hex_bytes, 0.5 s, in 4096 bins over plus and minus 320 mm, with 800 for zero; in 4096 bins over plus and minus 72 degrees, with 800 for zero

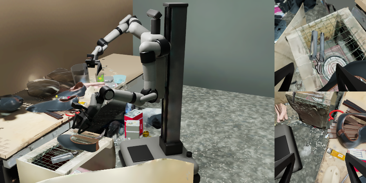R -318 576 1940, -8 72 -68, -99 -1 11, 79. L -305 682 1311, -61 66 -45, -59 0 81, 65. Base. Camera 796, 0 34 94, 100 0 0

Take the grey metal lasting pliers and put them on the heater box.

8008008008008008001BE80B7EA7D38167F67FD43D800800800
